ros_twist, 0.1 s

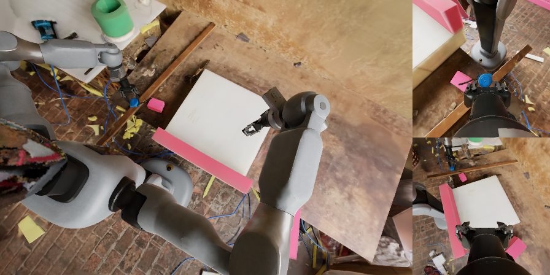R 438 -415 383, 13 28 -95, 91 -42 0, 101. L 379 247 90, -30 -22 -93, -60 80 0, 54. Camera 140 -359 1072, 23 12 -97, 44 -90 0

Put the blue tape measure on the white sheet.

right_twist: {linear: {x: 0.000, y: 0.000, z: 0.000}, angular: {x: 0.00, y: 0.00, z: 0.00}}
right_gripper: {position: 0.102}
left_twist: {linear: {x: 0.016, y: 0.133, z: 0.002}, angular: {x: 0.00, y: -0.01, z: 0.65}}
left_gripper: {position: 0.013}
